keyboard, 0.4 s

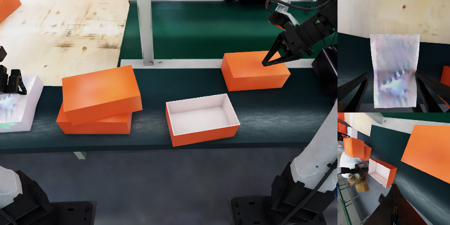R 261 391 432, -62 78 -3, 71 58 40, 0. L -446 482 394, -4 95 31, 99 0 11, 97. Camera 552, 2 82 57, 100 -2 0

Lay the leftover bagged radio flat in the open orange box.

L> f2
